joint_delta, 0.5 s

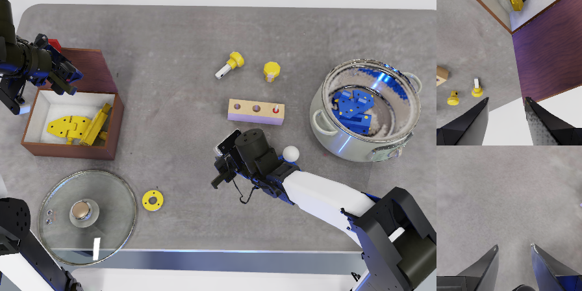R joints 39 101 53 4 -4 -5, 347 -13 59, 50 49 -72, 70 -71 0, 30. L joints 9 108 121 -76 24 -134, 440 297 274, 45 -33 -83, 67 74 7, 33. Camera 2 1 882, 41 0 -91, 1 -100 1

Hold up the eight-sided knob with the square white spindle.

R500500500500500500501 L472501497597499673499
